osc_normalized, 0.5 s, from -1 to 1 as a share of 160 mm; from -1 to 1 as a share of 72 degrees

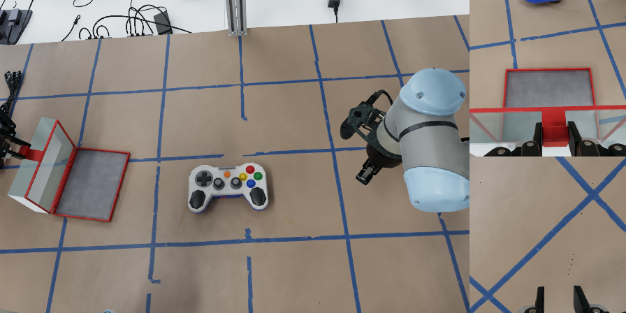R 435 -282 122, 0 0 -100, 71 -70 0, 30. L 502 493 198, -8 -50 -86, -99 17 0, 27. Camera 171 -12 823, 42 4 -91, -3 -100 -6

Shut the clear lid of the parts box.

[0.000, 0.000, 0.000, 0.000, 0.000, 0.000, 0.31, -0.026, -0.151, -0.022, 0.105, -0.014, 0.000, 1.00]
